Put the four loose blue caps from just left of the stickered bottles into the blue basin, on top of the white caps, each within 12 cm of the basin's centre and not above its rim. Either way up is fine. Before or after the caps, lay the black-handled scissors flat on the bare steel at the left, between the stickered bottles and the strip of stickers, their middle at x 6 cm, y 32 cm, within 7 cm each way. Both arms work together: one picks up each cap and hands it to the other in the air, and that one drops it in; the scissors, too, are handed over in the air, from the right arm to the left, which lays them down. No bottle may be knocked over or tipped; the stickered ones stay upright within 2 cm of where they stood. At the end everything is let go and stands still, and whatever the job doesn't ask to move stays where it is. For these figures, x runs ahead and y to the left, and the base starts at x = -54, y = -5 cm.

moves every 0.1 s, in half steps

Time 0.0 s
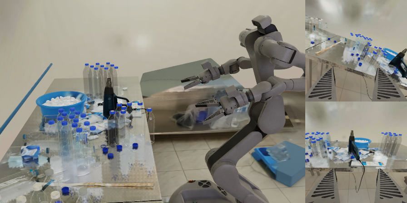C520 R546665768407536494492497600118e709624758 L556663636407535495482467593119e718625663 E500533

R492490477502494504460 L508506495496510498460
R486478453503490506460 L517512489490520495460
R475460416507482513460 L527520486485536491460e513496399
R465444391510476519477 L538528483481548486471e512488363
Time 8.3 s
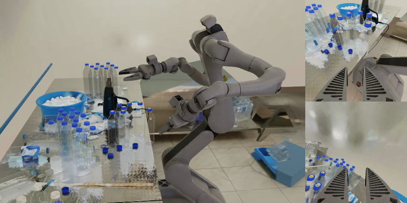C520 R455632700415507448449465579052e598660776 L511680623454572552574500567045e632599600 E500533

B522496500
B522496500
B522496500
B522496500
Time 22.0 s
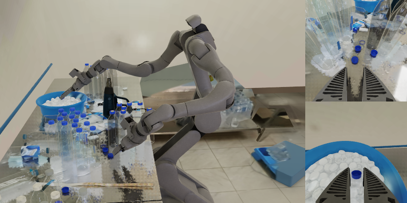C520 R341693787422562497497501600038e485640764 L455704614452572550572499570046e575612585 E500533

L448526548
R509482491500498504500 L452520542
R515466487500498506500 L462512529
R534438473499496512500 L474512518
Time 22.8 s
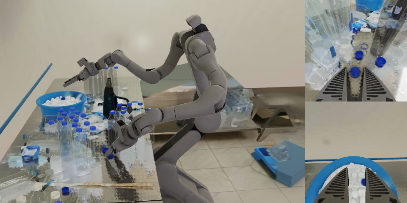C520 R351668779413549493493501600049e498651761 L444713624451572550571500570046e564617585 E500533

R572404434496490522500 L498502500500500500495
R574416424496488524500 L500502502500500500474
R577420416496486526500 L500502502500500500477
R582430406494482528500 L502502502500500500492
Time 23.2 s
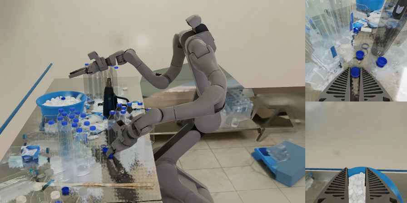C520 R367647764406530485484501599050e515660757 L443713624451572549571500570026e564617585 E500533

R586438403494482528500 L502502504500500500493
R593452399498482524500 L506490498500500500493
R597458400500480522500 L510478495
R600470404505480518500 L521452488
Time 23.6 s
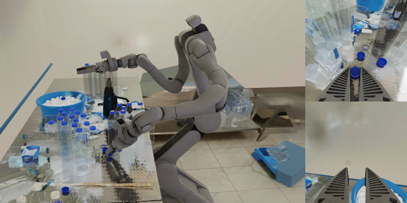C520 R385636744405513472472497596050e537665754 L443708622450571549571502571026e566615585 E500533

R604478404507482517500 L529432484
R608484411511482515500 L533410491
R609490417515484511500 L532392497502500494490
R611496417517484509500 L526380504507504493490
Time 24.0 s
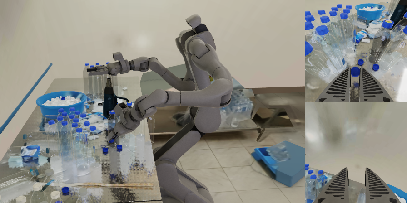C520 R405633726408507461461486591050e558666758 L447686619450571550571501571026e572607584 E500533

R611498417519484510500 L517378509511506493490
R611500417519484508500 L505370510514508495490
R609500419519484508500 L499366514516508495490
R594498431517486507500 L483372533518508495490
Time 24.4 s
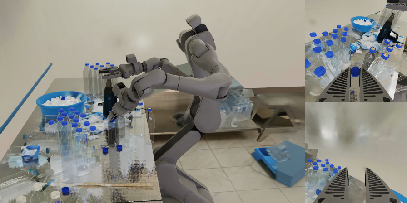C520 R426632709412507453453471583050e575662768 L447659622455567560574491566026e569599582 E500533

R581498440514488505500 L475380560520512496490
R560496457510492505500 L467402588520512496490
R540498471506494502500 L457422607520512498490
R521496486 L454444617518512497490
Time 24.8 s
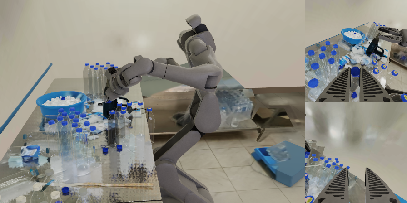C520 R437633701415508449449465579050e582659774 L441643641464557574579477557026e557590582 E500533

R508494497 L450452620518510499490
R504496498e511496489 L448458624516510499490
R504496498e511496487 L436430643520512506490e404570494
R504496496 L426418670526514506490e379608504
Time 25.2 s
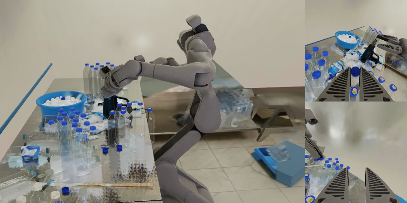C520 R437632701415508449449465579050e583659773 L435643657468552580579469552026e545590583 E500533

R502498498 L421412702528518504490e352620520
R502498498 L429412703526522504490e349600534
L441414680522520506490e364570543
L461432607515510507490
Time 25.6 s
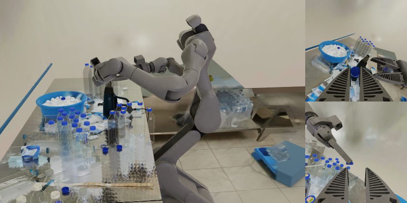C520 R437632701415508448449465579050e583659773 L424632688476539589584462539026e523607587 E500533

L480472555508504503490
Re509496487 L492494525
Re509496489 L498496506
hold
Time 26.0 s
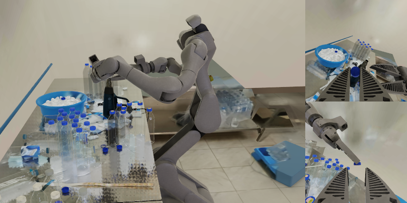C520 R437632701415507448449465579050e584658771 L422630693477536590585462536026e519609589 E500533

hold
hold
R487502493
R473502486
R452506478
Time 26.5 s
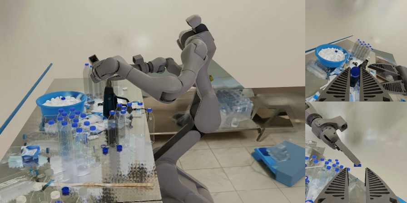C520 R434631699415507448449465579050e579660769 L422630693477536590585462537026e519609589 E500533

R440506473
R446502478
R459502483
R471504488
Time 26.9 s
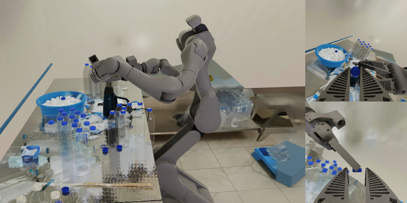C520 R425631694415507448449465579050e569664764 L422630693477536590585462537026e519609589 E500533

R475504492
R484506495502502500492
R492506499500500500492
R496506502500500498471
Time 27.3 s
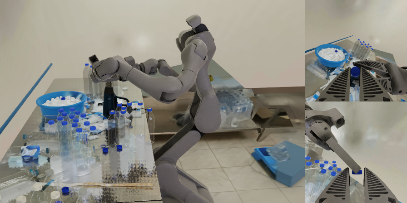C520 R423632693415507448449465579035e566665763 L422630693477536590585462537026e519609589 E500533

R496504502500500498476
R498504502500502498490
R498504502500502500491
R498504502500500500491 L502498502502500500522
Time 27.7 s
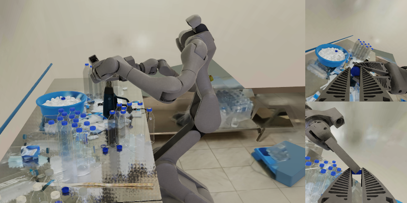C520 R423632693415507448449465579027e566665762 L422630692477537590585462537028e519609589 E500533

R498504502502500500491 L502498500502500500522
L505494488502502500515
L506486478
R486502519496502498490 L510486447498498500500
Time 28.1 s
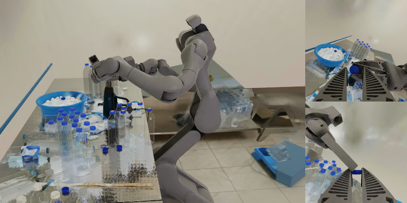C520 R422632694415507449450465579027e565665762 L423629689478536591585461536045e522607588 E500533

R473502536492506495490 L516484423494496502500
R450500566486510495490 L531504396488492503500
R432500591483514493490 L542520379482488503500
R421498602479516492490 L553544372476488502500
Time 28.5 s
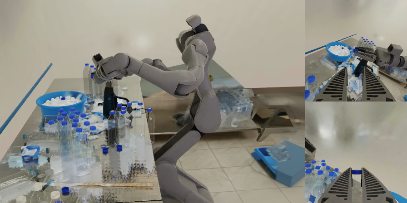C520 R411633710411507455455475586027e561665758 L429627667471543585584468544045e536598583 E500533

R417496604477516492490 L555556372472488502500e601458488
R415500605479516490490 L558570376472486498500e593500496
R415502605481516488490 L566590379474486494500
R415508603483518487490 L568616385475486492500
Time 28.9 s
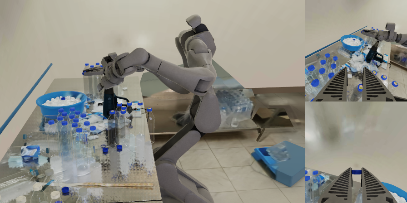C520 R394635732406509466465491593027e547665752 L437634641460557572580484558045e554596581 E500533

R413512603485518485490 L565630397475484492500
R414522599490518481490 L550638432478486496500
R412528597494518479490 L540646457480488498500
R412538593500518478490 L526644480484490501500
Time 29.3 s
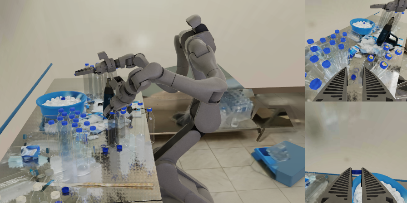C520 R376643753405522477477501597027e527663751 L445661627454569556573494568045e568607583 E500533

R414548595504518474490 L517644493488492501500e539530511
R417566587504516472490 L514642499492496501500e525524510
R417576580504516472490 L516642499494498500500
R423592564504514474490 L509618493
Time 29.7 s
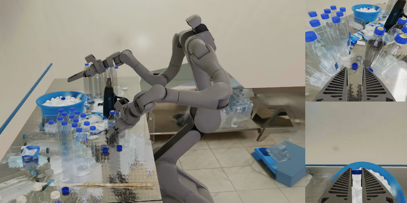C520 R360659768410541488488502599027e508656755 L447690627452572551571498570045e572614585 E500533

R425600554504512474490 L505594492
R431606538504510476490 L501562492
R433604531504508480490 L497538494
R444592520501504484490 L496516496
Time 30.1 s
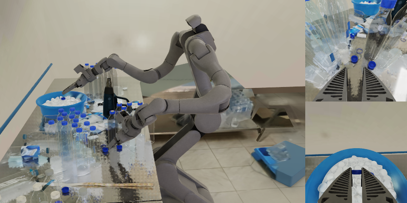C520 R348683775418557495494501600027e495648755 L448702626452572551571498570045e572617586 E500533

R453576514501504486490 L496502496
R465548511501504492490 L496498496
R474528504500502496490 L496498496
R486508503 L496498496
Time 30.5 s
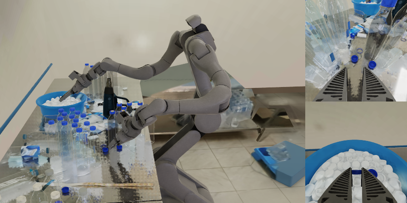C520 R342694776422562496496501600027e488641756 L448702626452572551571498570045e572618586 E500533

R492496503 L498500498
R496492506
R496494504
R496494504
R496494504
R498496504
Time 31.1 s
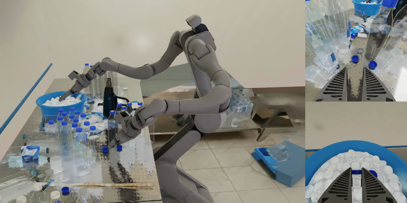C520 R342694776422562496496501600027e488641756 L448702625451572550571499570045e572618586 E500533

hold
hold
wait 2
R500498500500500500516 L489506511
R500498500500500500516 L476514522
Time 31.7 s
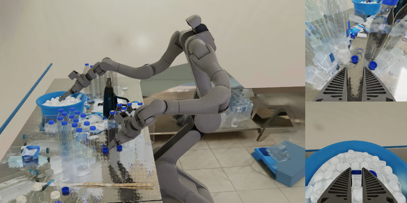C520 R341693777422562497496501600034e488641756 L447703627452572550571499570045e570618586 E500533

R500498500500500500512 L459522537
L446528544498498502500
R508478497500498504500 L451518534
R516458495500498506500 L462512523
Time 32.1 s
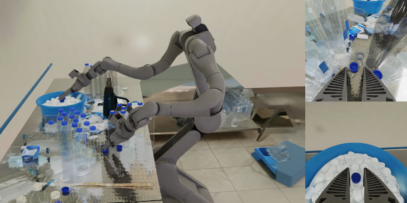C520 R342690777420560496496501600040e489643756 L439709636451572550571500570045e563622587 E500533

R537426489499496512500 L475516514
R551398484499494518500 L479514510
R564388475498494522512 L483514507
R571388470498492522511 L488514505
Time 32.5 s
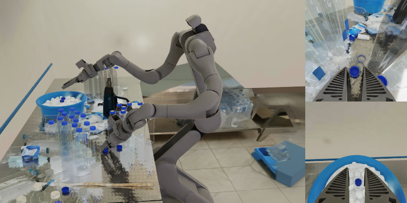C520 R351667774413548493492502600047e499651756 L436712638451572550571500570045e559625588 E500533

R576394454498490524507 L492508501500500498496
R581398444498488526500 L496502500
R587414423496484528500 L498502498500500500474
R589424413494484528500 L502504498500498498477
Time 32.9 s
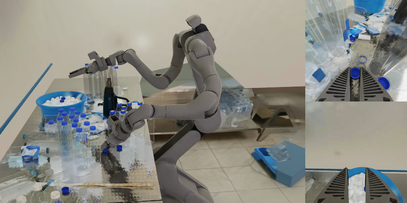C520 R367646763406530484484501599050e515659754 L434713639451571550571500570027e558626588 E500533

R592438401496482528500 L504504500500500498492
R597448396498480528500 L504504500500500498492
R603464396502478522500 L506492497500500498492
R607472398506480519500 L511480491
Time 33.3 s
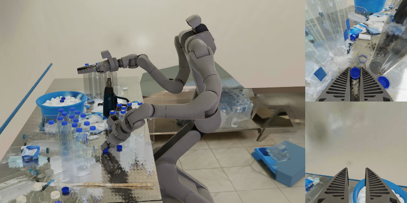C520 R383636746405514473472498596050e535665750 L435712638451572549571500570027e558625588 E500533

R612480401511480517500 L519450488
R614488409515482513500 L527430484
R615496413517484511500 L529406488
R617498413519484510500 L527386494
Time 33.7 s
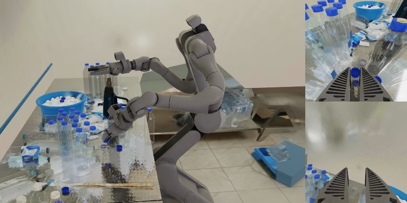C520 R408632723409506460459484590050e561665755 L437693633450571549570500571027e563617585 E500533

R617504413521484508500e608482559 L520376502504504496490
R617502413521484510500 L513374507508506497490
R605502424519486508500 L503368508512508497490
R590502433518486505500 L497362512516510497490
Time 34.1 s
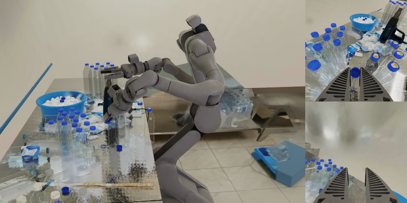C520 R430632707413507451452470582050e579661766 L440667635455569557574493567027e562608583 E500533

R564500455512490505500 L483366531518510497490
R545500470508494503500 L476372552520510498490
R523496484 L467390580522512498490
R508498497 L458406599524514498490
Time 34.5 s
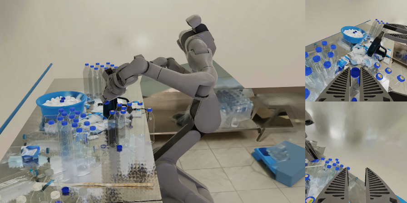C520 R437632701415508448449465578050e583659771 L437648650465560572578477558027e551600582 E500533

Re511496489 L449418610522512502490e413514505
Re511494487 L440416613521510508490e409552513
R504498496 L449426632526514504490
R502500496 L455436633526514502490
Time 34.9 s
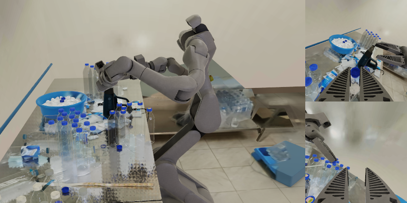C520 R437632701415508448449465579050e584658770 L428638673472548583582467547027e533606584 E500533

L458442615524510502490
L468454602520510500490
L480468573514508499490
Re509496487 L484474549510504501490
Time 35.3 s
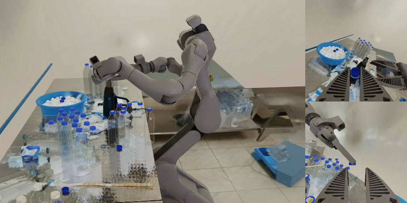C520 R437631702415508448449465579050e584658769 L423631691477538590585462537027e520613590 E500533

Re509496487 L492488523
L499494510
R500504498 L500498502
hold
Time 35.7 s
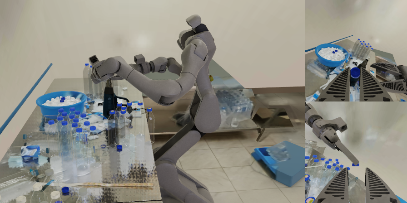C520 R437631701415508448449465579050e585658768 L422630693477537590585462537027e518614591 E500533

hold
hold
hold
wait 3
R487502493
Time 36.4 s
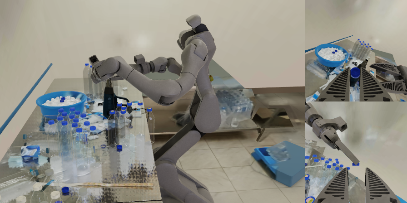C520 R437631701415508448449465578050e584658767 L422630693478536590585462537027e518614591 E500533

R473504484
R456504474
R444502467
R450500474
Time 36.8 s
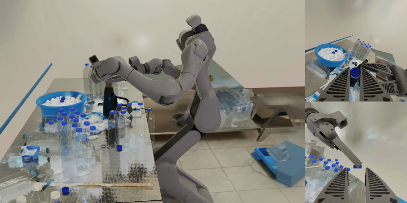C520 R429633695415508448449465578050e575662763 L422630693478536590585461537027e518613591 E500533

R461498483 Le500486494
R473498488 Le502484494
R479498488 L495496494
R487500493500500500491
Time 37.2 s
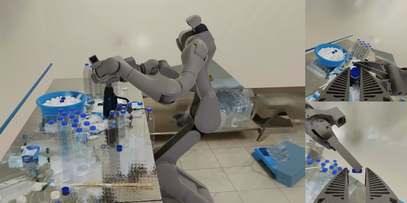C520 R424633693415508448449465578050e569664760 L422630693478536590585461536027e519612590 E500533

R494500500500502500491
R498500502500502500471
R498500502498500500477
R498502500498500500490
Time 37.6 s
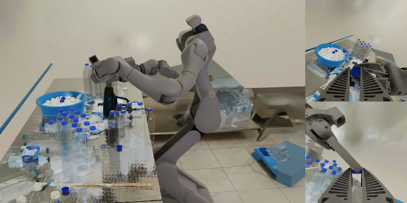C520 R423633692415507448449465579027e569664759 L422630693477537590585461537027e519612590 E500533

R498500500500500500492
R500500500500500500492 L502496502500502500516
R500500500500500500492 L502498500500502500516e500488496
L503494488500500500512
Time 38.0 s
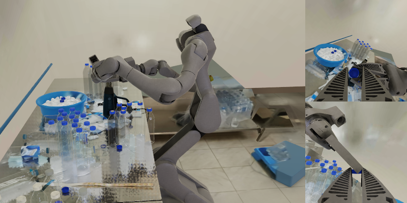C520 R423633692415507448449465579027e568664759 L422630693478536591585461536039e519610590 E500533

L502492472
R486500519496502498490 L517488445
R473500538492506497490 L526488424496498500500
R446500572486512495490 L543508397486494501500
